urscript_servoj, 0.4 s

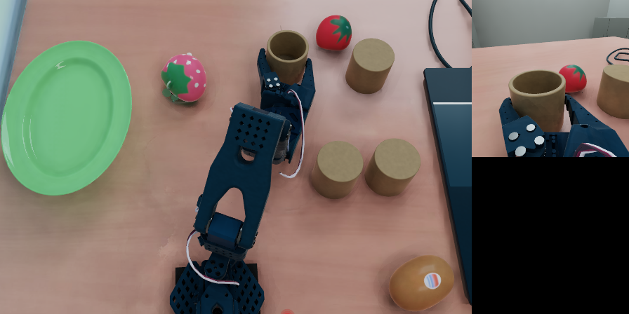R joints 23 47 26 -69 93, 304 -122 38, 91 -39 -9, -40 -92 -1, 58. Camera -151 -12 650, 45 -3 -89, -5 -100 0
servoj([0.4070, 0.8263, 0.4625, -1.2060, 1.6182])
rq_move(125)

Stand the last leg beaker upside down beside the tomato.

servoj([0.4092, 0.6370, 0.5603, -1.1347, 1.6102])
rq_move(169)
